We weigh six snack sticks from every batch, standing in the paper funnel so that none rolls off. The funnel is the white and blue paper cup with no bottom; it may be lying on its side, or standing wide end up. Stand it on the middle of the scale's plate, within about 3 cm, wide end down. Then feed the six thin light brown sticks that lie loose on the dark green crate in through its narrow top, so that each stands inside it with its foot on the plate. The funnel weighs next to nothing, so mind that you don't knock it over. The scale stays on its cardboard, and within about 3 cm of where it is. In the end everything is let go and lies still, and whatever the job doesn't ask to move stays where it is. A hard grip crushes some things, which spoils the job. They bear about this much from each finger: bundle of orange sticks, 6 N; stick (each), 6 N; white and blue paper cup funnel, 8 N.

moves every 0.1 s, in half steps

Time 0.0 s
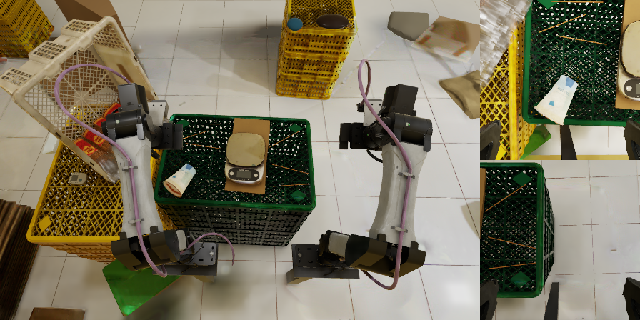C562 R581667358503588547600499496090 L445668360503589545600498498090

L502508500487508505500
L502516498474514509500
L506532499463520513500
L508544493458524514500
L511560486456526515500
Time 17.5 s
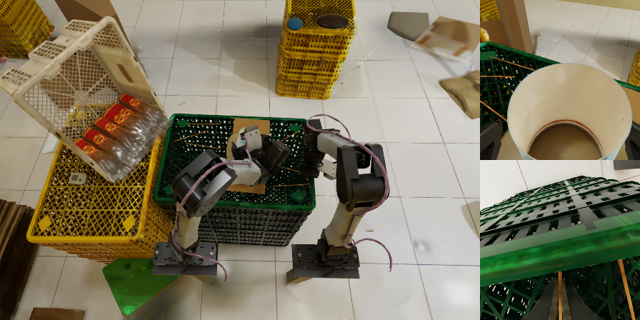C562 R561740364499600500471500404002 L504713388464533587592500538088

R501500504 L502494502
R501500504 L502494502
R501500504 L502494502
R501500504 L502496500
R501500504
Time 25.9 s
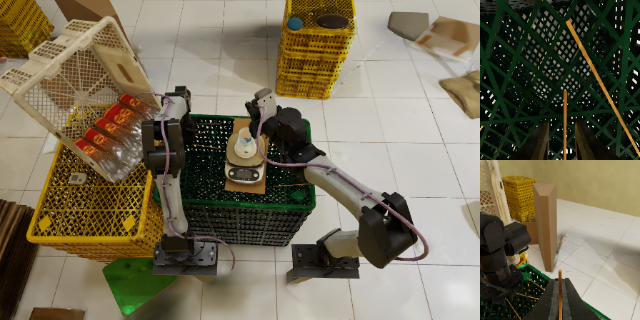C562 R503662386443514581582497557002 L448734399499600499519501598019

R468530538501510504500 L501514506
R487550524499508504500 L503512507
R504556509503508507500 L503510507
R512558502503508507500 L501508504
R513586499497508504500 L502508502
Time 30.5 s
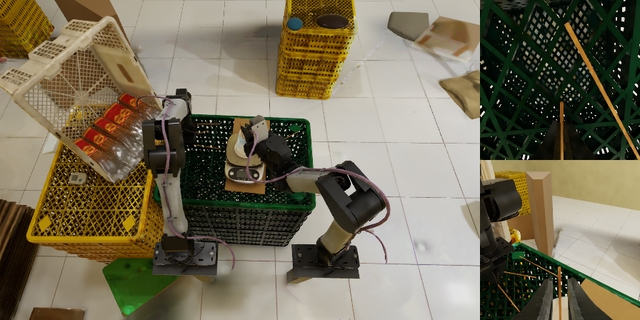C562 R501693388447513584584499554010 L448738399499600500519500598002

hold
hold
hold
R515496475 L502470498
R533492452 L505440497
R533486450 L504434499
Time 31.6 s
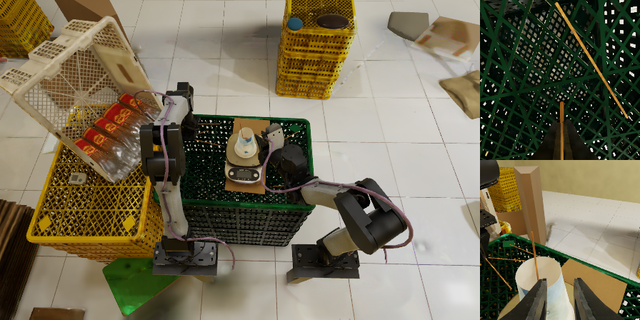C562 R514695381452516586588501548019 L452726398497600507525494596002

R534514511463524511500 L504414499538536522500
R541510521461530512500 L507408508544540523500
R543508527460534514500 L507402516548540522500
R547512528460536514500 L508400520552540523500
R548516526458536514500 L508402518552540525500
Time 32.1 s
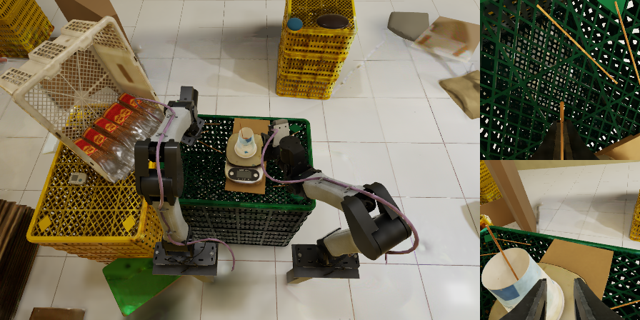C562 R520699385466535587594517530019 L455716393492596528549479585002

R550518527459536512500 L510402519552540525500
R549522529457536511500 L512400519552540525500
R549528529455536511500 L514396519552540525500
R550538527453536511500 L517396516554540524500
R550540523453536511500 L518396514554540524500
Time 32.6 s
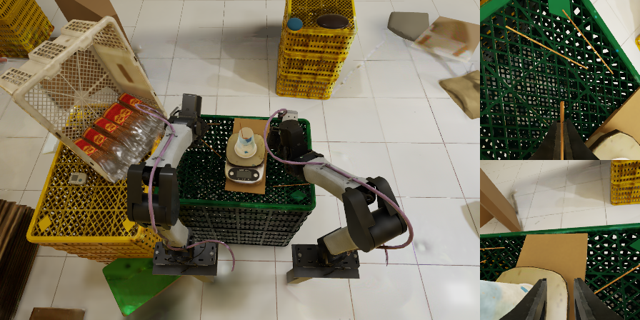C562 R528702391479551583596527507019 L459707391492587549568469567002

R549538520453534509500 L520396512554540524500
R549536520455534509500 L521394515554540524500
R549534520455534509500 L524392513556540524500
R547534518455536511500 L527392510556540524500
R546534516453536511500 L529392508557540522500
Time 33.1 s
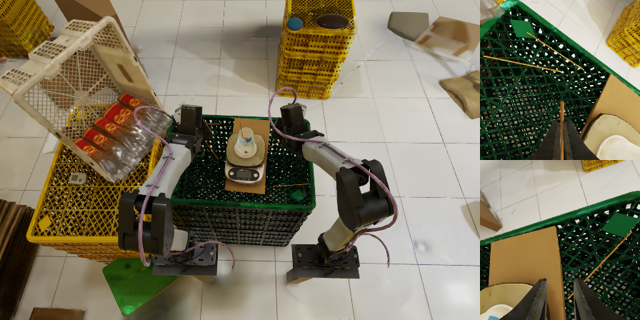C562 R537709399493571570592531477019 L463697388497571570586465538002

R544534513453534511500 L533390507557542522500
R543534511453534511500 L536392505557542520500
R542534507452532513500 L538390502557542520500
R538534502450532512500 L541390498557542520500
R535534499450532512500 L544388497559544520500
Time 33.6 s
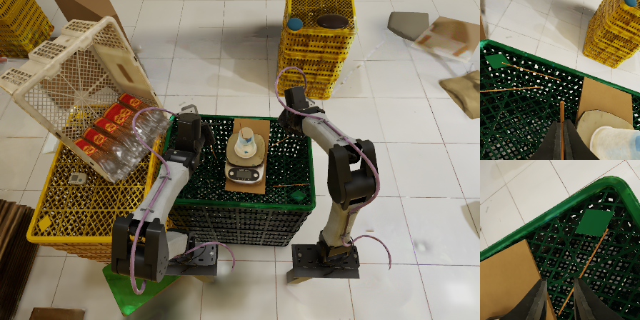C562 R545714406501584554584529454019 L468690385507556582594469513002

R534532495450534512500 L544388495559544518500
R531532490449534512500 L544390493559544518500
R530532486449534512500 L547390489559544518500
R530530482449534512500 L548388487561544519500
R528530475447534511500 L548388483561544519500
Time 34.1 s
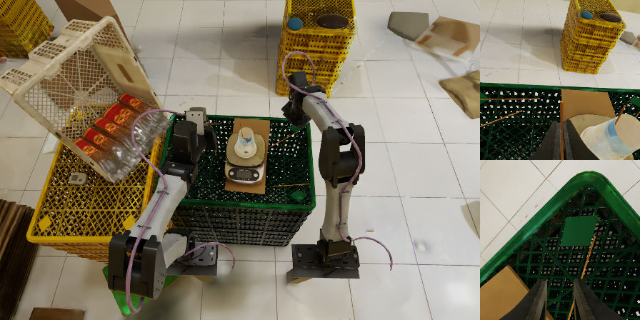C562 R550720412503594533570521432019 L474683382523539589596479484002

R527528471446534513500 L549388480561544519500
R518520465455526509500 L538400483550534514500
R513520458462520506500 L534404483545526509500
R510516453466514505500 L532408482539520508500
R507514465473512505500 L531412480536518505500
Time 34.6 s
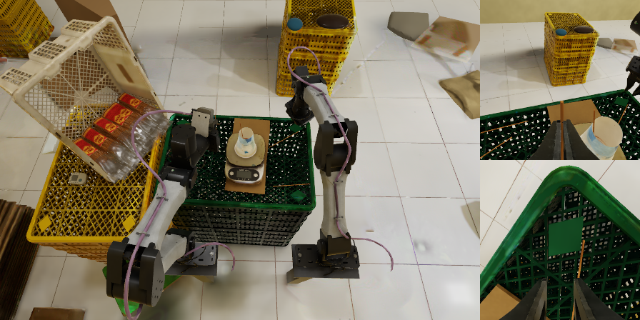C562 R553725414502599515558511419019 L480675380538525589592491463002

R510512471474512505500 L528416481534516505500
R510510471477510503500 L522420484530512502500
R508508473479510504500 L520422484530510502500
R508506471479508504500 L520420484530510502500
R508506473481508504500 L518418483530510502500
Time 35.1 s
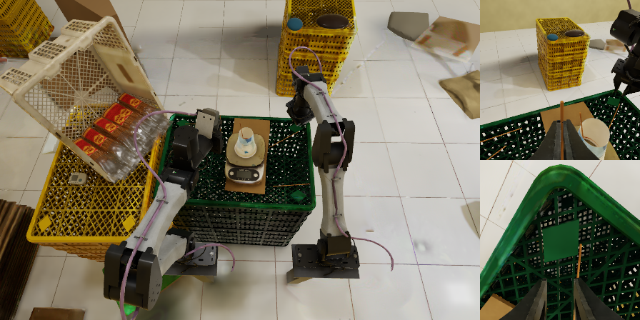C562 R554728415500600509554507416019 L484673378542523588590494458002

R508506473481508502500 L515420485530510502500
R508504471481506502500 L513422488529508500500
R506500473484506501500 L510424490527506499500
R504498472485504501500 L508426491525506497500
R504498472487504501500 L506426491525504497500
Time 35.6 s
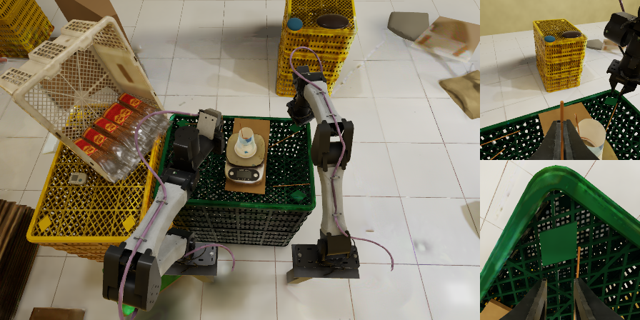C562 R555729414500600506553505415019 L485673377544522587590496456002

R504498472487504501500 L506426491525504497500
R503498476487502501500 L504426493525504497500
R504498480490502500500 L503432495523504499500
R501498486494500501500 L503448496518502500500
R500502490 L502472498510502500500
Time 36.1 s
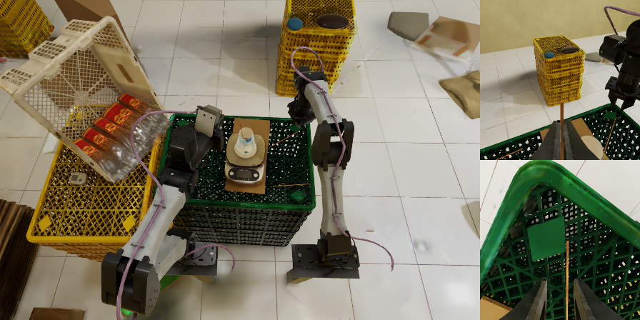C562 R555728412499600502552502414019 L486664376546512588589500454002

R499502494 L500494500
R501502496
L500504502
L500504502
L500504502
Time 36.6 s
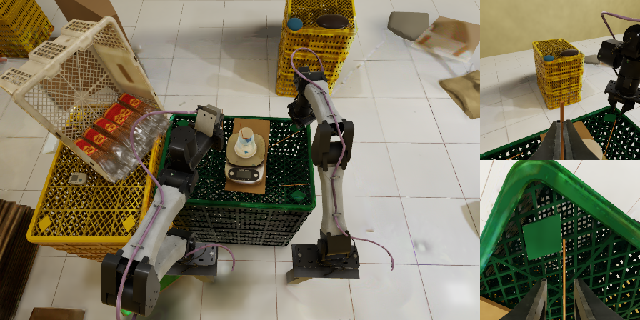C562 R555728411499600501552501414019 L486663376546511588588501453002

L500504502
L500504502
L500506502
L500506502
L500506502
L498504502
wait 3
R502508500 L525500515
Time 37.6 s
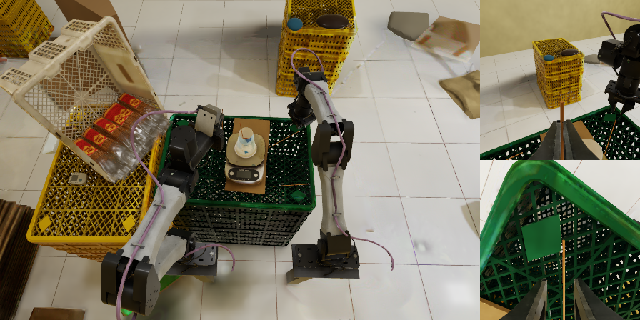C562 R555729411499600500552501414019 L486663376546511588588501453002

R504520499 L551498531
R506522499 L556496536
R505514507 L555492542503494496500
R501508513508498500500 L552486545505490495500
R500504512508498500500 L548482543508492493500
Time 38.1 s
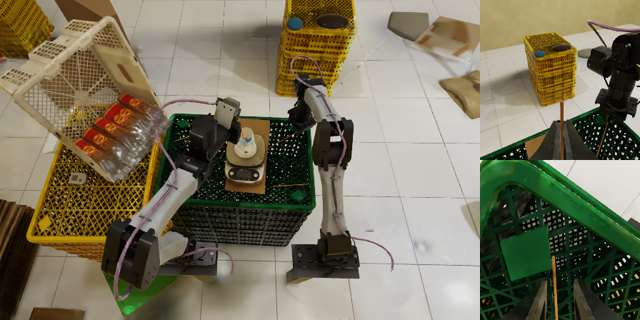C562 R556736409500600498551498414019 L500666383549516586587501450002

R498504510508496500500 L545504540508492493500
R498502512508496500500 L539522537508490493500
R498496512506496499500 L531524527507492495500
R497490514508498500500 L514540513505492495500
R498490512506498499500 L494550501508492493500
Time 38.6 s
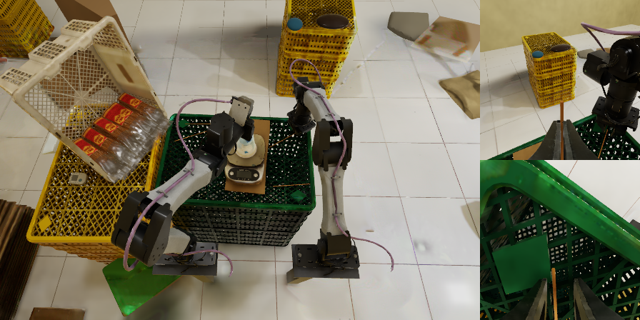C562 R556739410500600499551499414019 L507671388548514587587501451002

R498492510506498499500 L489558496505494495500
R499494506 L491576494503496496500
R499496504 L493568494505496495500
R499494504 L491562492505496495500
R499494504 L493538492505496495500
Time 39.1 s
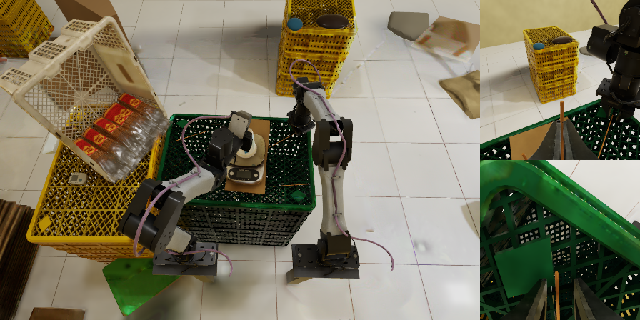C562 R556740410499600499551500414019 L506687387547515587588501452002

R499494504 L493524492507496495500
R499496504 L493520492508496493500
R499496504 L493534492503498496500
R499498506 L493538492
R499498506 L493530492
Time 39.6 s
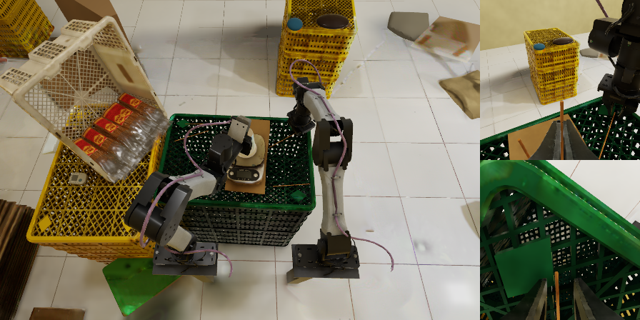C562 R556740410499600500551500414019 L506691387547513587588501453002

R499498506 L492524490
R499498506 L492526490
R499500506 L492530490
R499500504 L491530492
R499500504 L491524492
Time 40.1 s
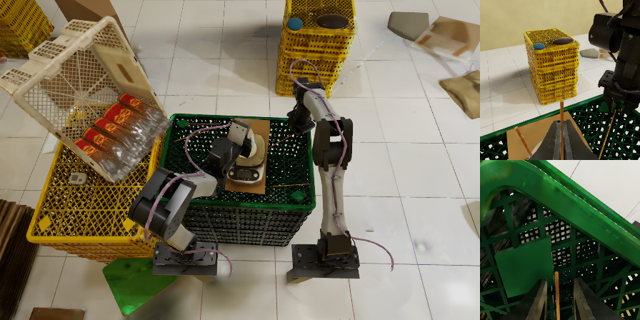C562 R556740410499600500551500414019 L506694387547512587588501453002

L491518492
L491512492
L491514492
L491518492
L491518492
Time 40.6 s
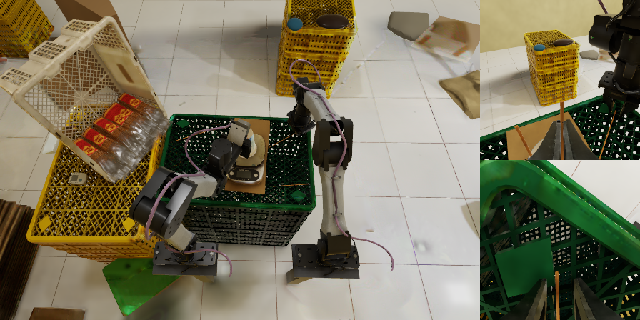C562 R556740410499600500552500414019 L506694386547511588588501453002

L493516494
L496508497
hold
hold
hold
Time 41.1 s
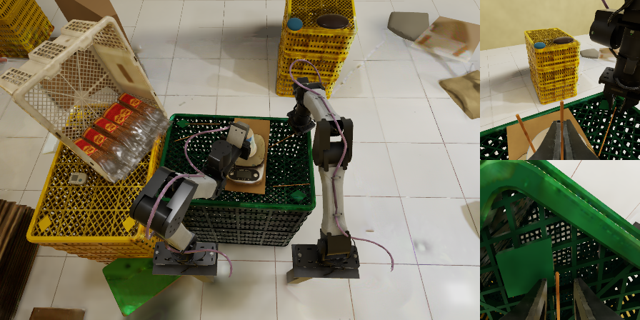C562 R556740410499600500552500414019 L505695386547512588588500453002

hold
R500502500
R500504500
R500504500
R502504500
R502504500
R500504500
R500504500
R500504498
R500504500
R500504500
R500504500
R500504498
R500504498
R502504498
hold
R500502500
R500500500
R500500500500500500486 L500500500500500500509
R500500500500500500486 L500500500500500500509
R498500500500500502495 L500500500500500500506
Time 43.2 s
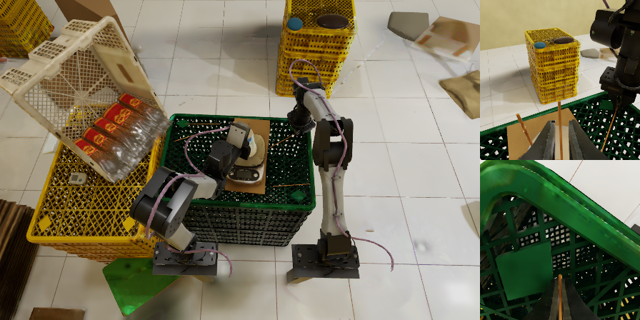C562 R557740410501600501552500415002 L505695386546512588588500453010

R496498499
R496500499
R494500499
R494500499
R496500499
R495470497 L488496477
R491440494 L476492456
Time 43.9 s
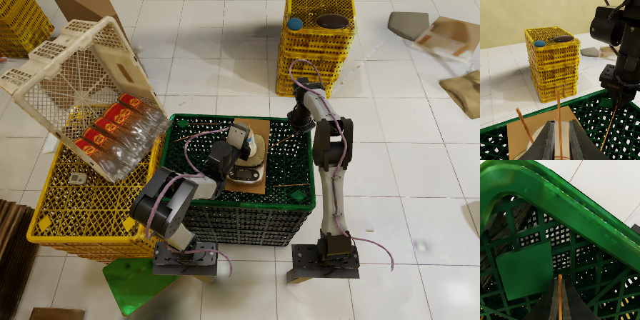C562 R557740410501600501552500415002 L505696385546512588588500453010

R491436496 L476486456
R491412492510492500500 L464478468502500500500
R489398483517484495500 L450488477500502502500
R488398481519482496500 L451500480497502505500
R485390495532476492500 L456508495491508514508
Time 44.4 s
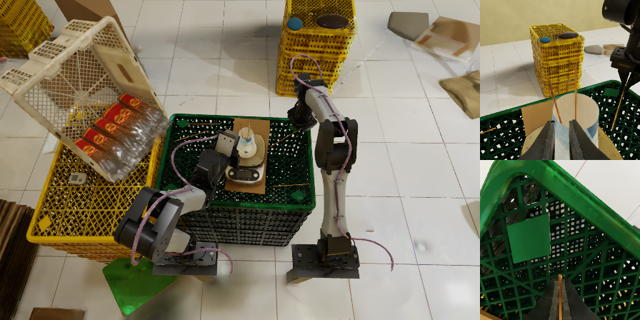C562 R555730408500600506556505418002 L496696378545515588589500455012

R485400501540472492500 L472510506485516521508
R487410495543468489500 L472514517480520528505
R485408501548466487500 L479508520477524530500
R483402511552464486500 L482510519475526532500
R481400514554464487500 L480518516473526533500
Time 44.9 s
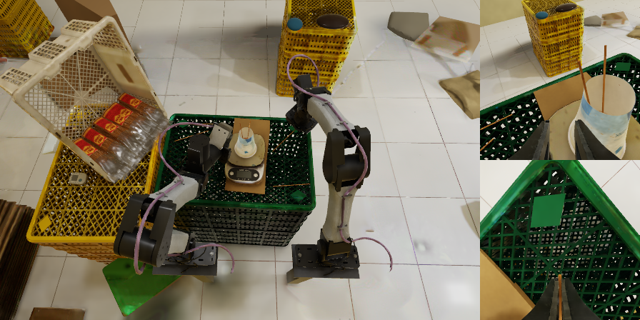C562 R552719403502597526572517432002 L489699383547533582585508448018

R481402512554464487500 L478526518473526533500
R480402510554464487500 L476534517471526533500
R478402506555464489500 L474540519469526532500
R476400505555464489500 L472536519469526532500
R473398505555464489500 L471532521469526532500
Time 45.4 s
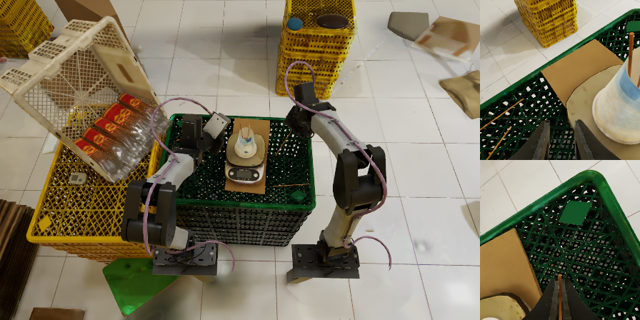C562 R549708400498587549585527455002 L483704390546555570577515438018

R470398506556464487500 L471532521469526530500
R469400502558464487500 L470532518469526530500
R468400497557464489500 L468534516467524530500
R468398497557464489500 L466532515467524530500
R464394497557464491500 L464532515469522530500
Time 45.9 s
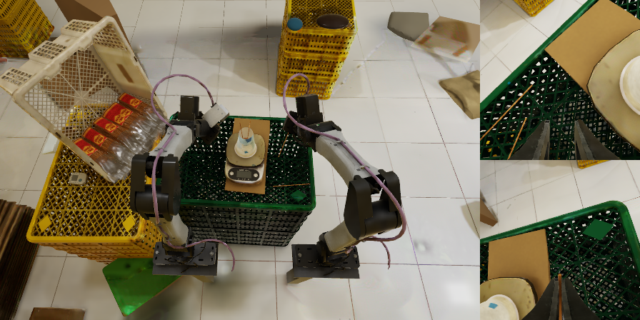C562 R544698396491572569594529482002 L477709399541574553565517426018

R458394493557462491500 L460532514469520530500
R457396489557462493500 L456534513467520532500
R456398487557462493500 L457532511467518532500
R454398484557462493500 L455530511467518532500
R453398482557460493500 L456530503465518532500
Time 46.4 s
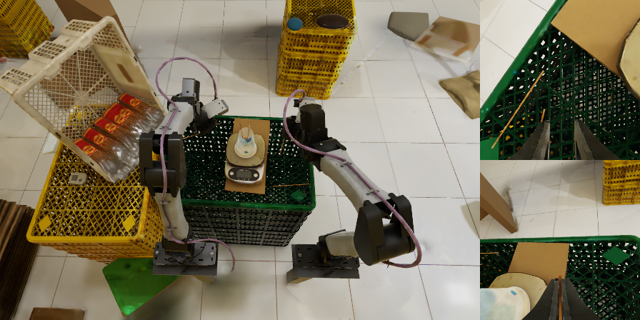C562 R539689391479554582597524509002 L472715407530588536553516417018

R451398480557460493500 L456530503464518533500
R452398476558460494500 L457530499464518533500
R450400473558460494500 L458530493462516533500
R449400469558460494500 L462528488461516533500
R448398467558460494500 L466528485461516533500
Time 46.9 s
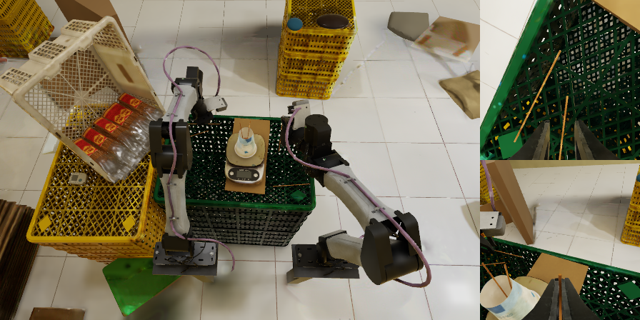C562 R532680386463534586593513535002 L466720414514597520543512411018

R458410475548470496500 L474520476468514524500
R462416476539476498500 L482518468472512517500
R466422475531482500500 L485514466475510513500
R467430473526484501500 L486512479480508510500
R473436474524486503500 L489512483482506508500
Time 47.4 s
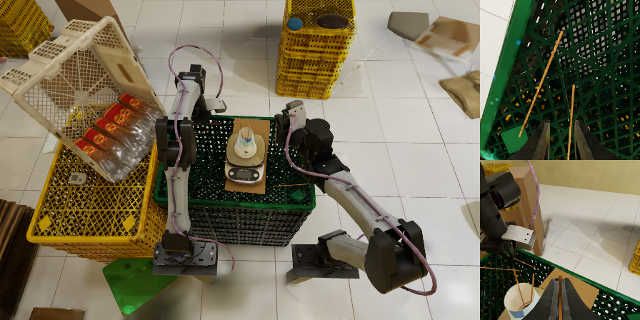C562 R526672383453523585588504548002 L463724415505599511537508408018

R478444477522490503500 L492512478484506507500
R482448480520490502500 L494510478485504505500
R482448480518492502500 L496508481487504505500
R484446480518492504500 L495508485487504505500
R484446480518492504500 L495510485487504505500
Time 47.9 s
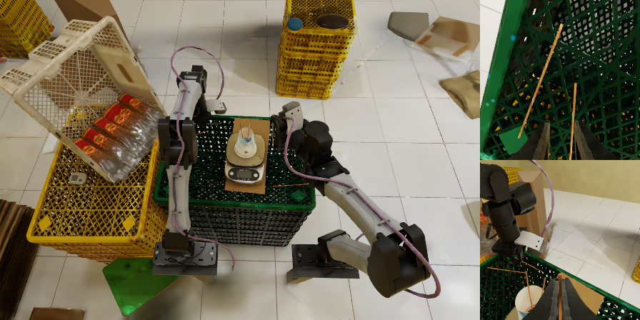C562 R523670380449520584586501551002 L462726415501600508536507407018

R487450483518494504500 L495506483487504503500
R491454486516496503500 L496502481487504501500
R494456489513496505500 L498500479488504500500
R498458491513498505500 L500498480490502500500
R498460491513498505500 L500500480490502500500
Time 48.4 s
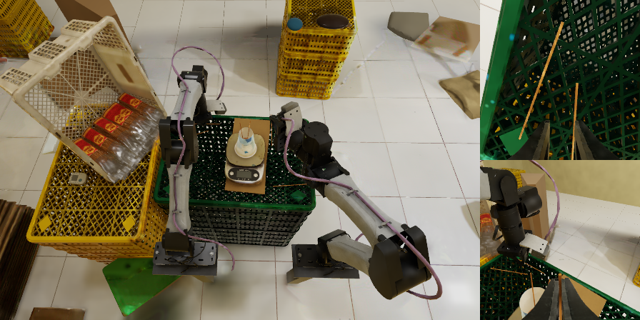C562 R522669379448518584585500553002 L462727415500600506535506406018

R497460493511498504500 L498500479490502500500
R497464493511498504500 L499500484492502500500
R497474495507498504500 L500500488494502499500
R498482500 L499500494
R498490500
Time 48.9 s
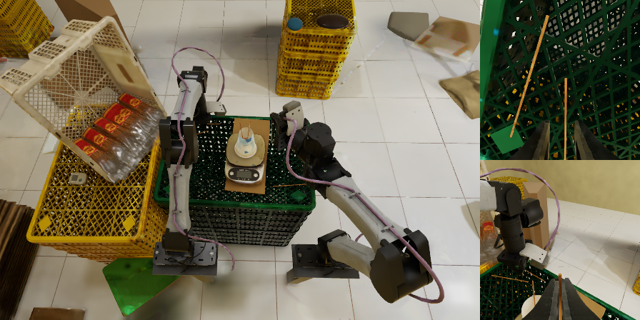C562 R522665378448514584585499553002 L461726413500600502534502406018

R498492502
R498494502
R498494502
R500494502
R500494502
R500496502
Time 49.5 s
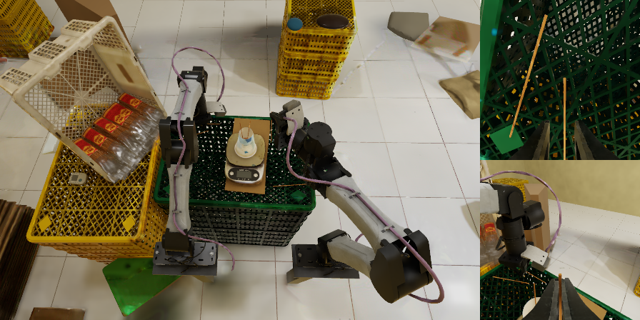C562 R521664378447513584584499554002 L461726413500600502534502406018

hold
hold
hold
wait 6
R476498516 L504510501
R450494533 L507522497
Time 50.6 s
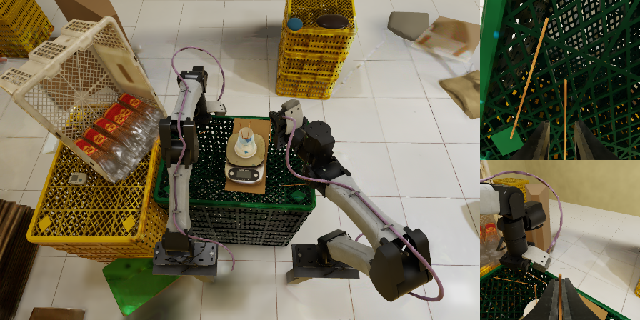C562 R519664379446513583584499555002 L462727413501600503534502406018

R444492535 L505528495
R442490541 L504532493
R446488544504508503500 L504524499
R448486542504508503500 L504520499
R451508539501508504500 L504520499
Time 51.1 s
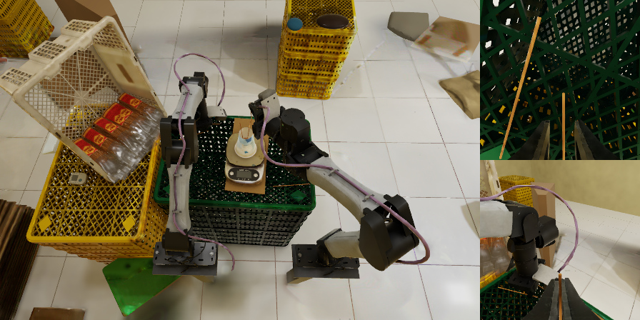C562 R505663387444514582582498557002 L462733413501600501534501406018

R455528538501508504500 L504518499
R465530530501506504500 L504510499
R485548515501506504500 L505512497
R502552502503506505500 L505510495
R509554498503506505500 L505508495
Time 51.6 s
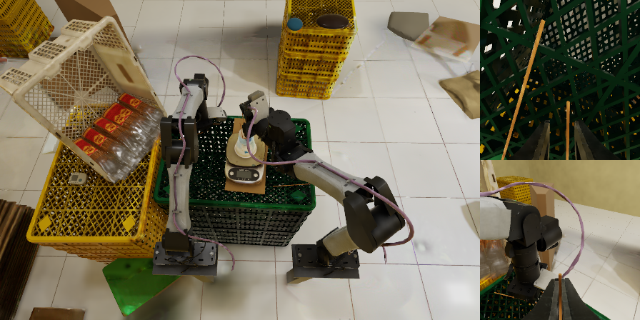C562 R499671391445513583583498555002 L462735414501600503534503406018

R509582494 L504512491
R508584491 L504512491
R508578489 L504512491
R508550493 L506508493
R508538493503504505500 L504508491
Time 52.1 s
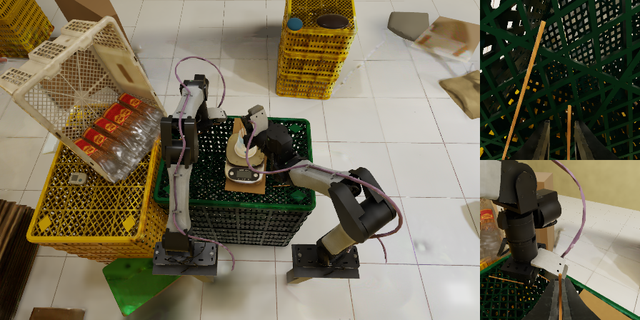C562 R500684390446515583583498555002 L462736414501600504534503406018

R508532493503504505500 L504510491
R508542491 L504510489
R508546491 L504508491
R508540491 L504508491
R508536491 L504508489
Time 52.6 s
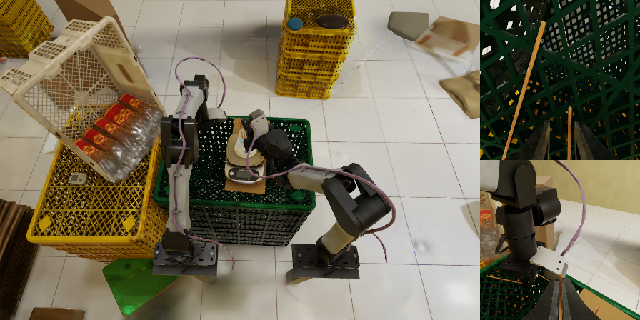C562 R500688390446512583584498555002 L462737414501600504534503406018

R508536491 L504510489
R508538491 L504510489
R508538491 L504506491
R508534491 L504504493
R508528491 L504504493
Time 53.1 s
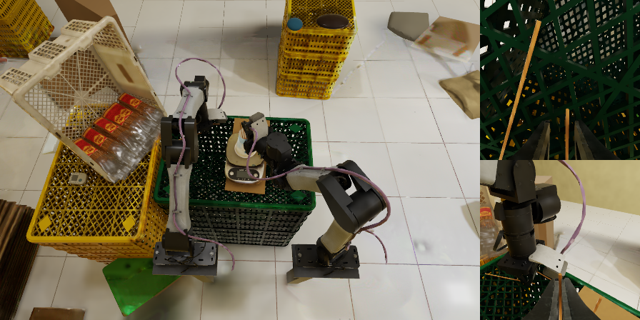C562 R500691390446511583584498555002 L462738413501600503533503406018

R508524491 L504504493
R508524491 L504504493
R508526491494502499500 L504504493
R508528491494502499500 L504504493
R506524493494502499500 L503504495
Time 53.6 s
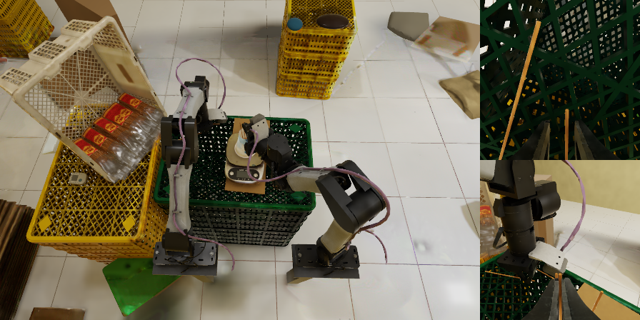C562 R501692389446512583584498554002 L462738413500600504534503406018

R503514496 L503504495
L501504494
L501504494
L501504494
L501504494
L501504494
L501502494
L501498494
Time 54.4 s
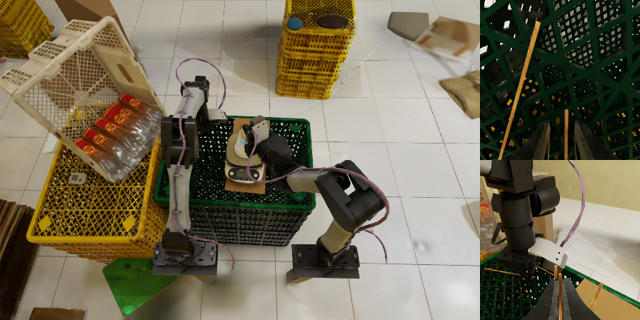C562 R501694388447513584584499554002 L462738413500600504534503406018

R500500500500500500509 L501498494496500499487
R500500500500500500509 L501500494496500499487
R500500500500500500506 L500498500500498500494
L494498509
L492498509
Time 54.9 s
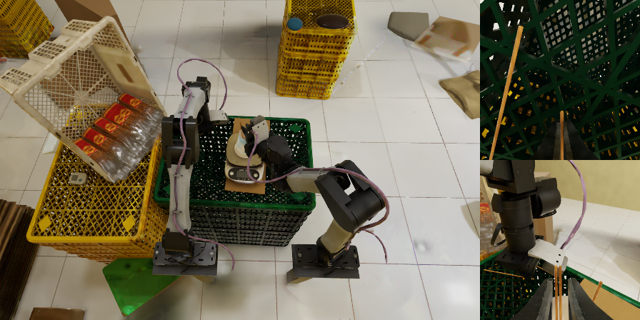C562 R501694388447513584584499554011 L463738411501600501534501406002

L494498509
L494498509
L494498509
R517496475 L494474507
R533492452 L497450505
R536486446 L497442504
R538474445502496498508 L502418502509496494500
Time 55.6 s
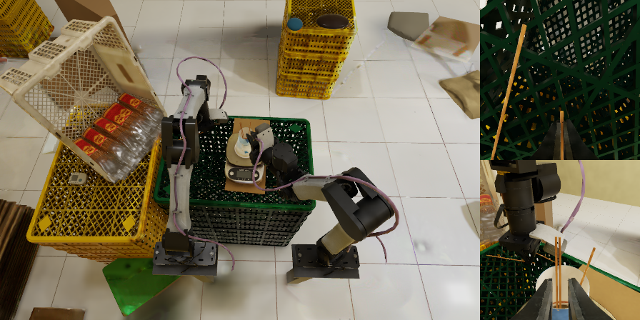C562 R506695382447515583584499554013 L463735411501600500534500406002

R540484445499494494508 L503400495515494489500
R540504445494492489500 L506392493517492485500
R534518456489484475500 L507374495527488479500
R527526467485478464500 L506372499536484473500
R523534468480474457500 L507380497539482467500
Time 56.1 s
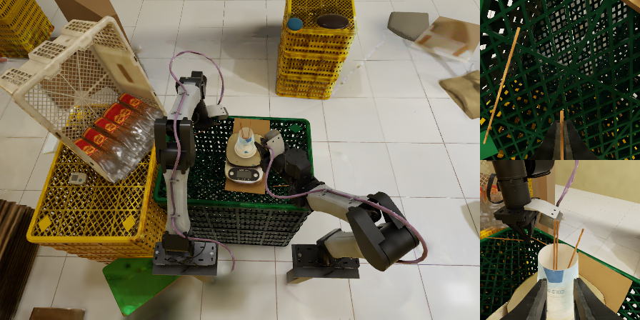C562 R513695373445522580581494558018 L465724406511599505539500408002

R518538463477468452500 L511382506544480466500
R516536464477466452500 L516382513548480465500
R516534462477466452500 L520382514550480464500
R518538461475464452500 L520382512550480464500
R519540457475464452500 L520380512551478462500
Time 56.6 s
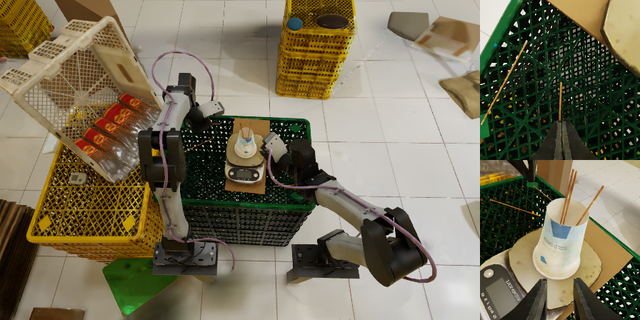C562 R517702369443548567568482571018 L468712400528593524552506415001

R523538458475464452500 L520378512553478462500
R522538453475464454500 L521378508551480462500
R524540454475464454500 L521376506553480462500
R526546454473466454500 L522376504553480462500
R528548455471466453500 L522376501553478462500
